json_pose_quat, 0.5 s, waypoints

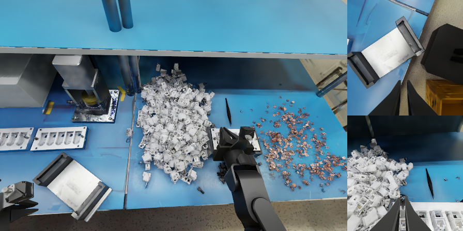R 636 -278 98, 95 0 -30, -2 -100 -6, 7. L 452 205 133, 11 -32 -94, -94 -34 0, 9. Camera 432 -68 553, 50 -10 -86, -7 -99 8
{"right": {"position": [0.636, -0.278, 0.098], "rotation": [0.018, -0.806, 0.025, -0.591], "gripper": 0.007}, "left": {"position": [0.452, 0.205, 0.133], "rotation": [0.101, 0.808, -0.564, 0.141], "gripper": 0.009}}

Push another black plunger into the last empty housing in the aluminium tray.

{"right": {"position": [0.632, -0.277, 0.089], "rotation": [0.017, -0.810, 0.022, -0.586], "gripper": 0.002}, "left": {"position": [0.452, 0.206, 0.133], "rotation": [0.102, 0.807, -0.563, 0.145], "gripper": 0.010}}
